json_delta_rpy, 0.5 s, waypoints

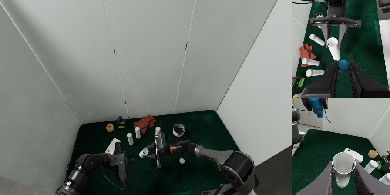R 227 38 229, 10 96 -28, 97 -3 25, 31. L 167 111 305, 29 -65 -71, -95 -8 -31, 19. Camera -80 37 975, 70 -4 -71, -8 -100 -3

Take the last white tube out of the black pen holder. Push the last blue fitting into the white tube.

{"right": {"position": {"x": -23.2, "y": 25.1, "z": 4.5}, "rotation": {"roll": 2.5, "pitch": -2.4, "yaw": 5.6}, "grip": 0.00}, "left": {"position": {"x": 0.8, "y": -0.5, "z": 2.2}, "rotation": {"roll": -0.2, "pitch": -0.4, "yaw": 0.0}, "grip": 0.00}}
